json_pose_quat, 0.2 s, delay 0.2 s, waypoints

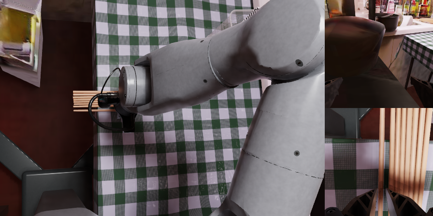R 275 -155 22, 0 0 -100, 100 -1 0, 9. L 244 398 178, 88 -37 -30, -38 -92 3, 83. Camera 150 14 857, 14 -32 -94, -6 -95 31
{"right": {"position": [0.275, -0.155, 0.022], "rotation": [0.003, -0.709, -0.705, 0.000], "gripper": 0.009}, "left": {"position": [0.244, 0.398, 0.178], "rotation": [0.127, 0.794, -0.147, 0.576], "gripper": 0.083}}

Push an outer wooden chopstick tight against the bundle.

{"right": {"position": [0.281, -0.155, 0.030], "rotation": [0.001, -0.713, -0.701, 0.002], "gripper": 0.070}}
